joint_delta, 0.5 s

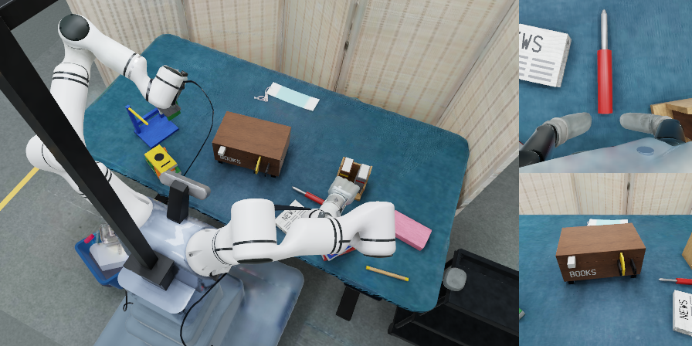R joints 32 -77 12 -100 -29 58 -44, 391 -310 52, 4 33 -94, 99 -12 0, 28, tips -2 95 122, -15 119 150, -15 87 76, -34 79 72, -51 80 66. L joints -87 -59 -40 -111 -68 97 91, 368 231 273, -24 1 -97, 91 36 -22, 8, tips 0 96 115, 21 110 145, 21 87 84, 37 78 73, 54 80 67. Camera -237 -341 1155, 48 22 -85, 42 -91 1

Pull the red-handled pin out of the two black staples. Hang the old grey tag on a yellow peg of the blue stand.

R500500500500500500500507t500500499i500500500 L546417559624499508462492t500500501i500500500
